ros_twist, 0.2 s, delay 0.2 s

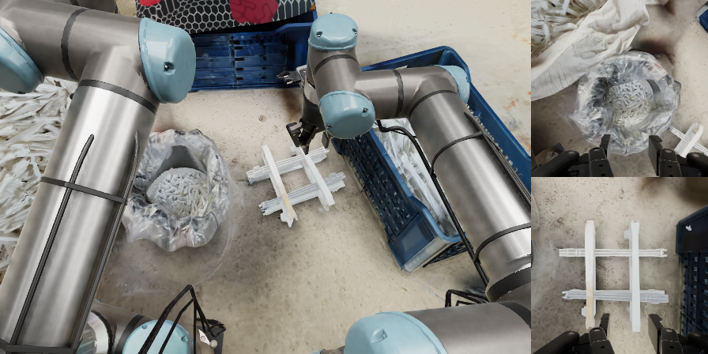R 448 -36 232, -4 -2 -100, 39 -92 1, 44. L 373 300 413, 0 0 -100, 83 -56 0, 44. Camera -31 46 963, 47 3 -88, 6 -100 0

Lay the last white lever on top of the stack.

finished: true
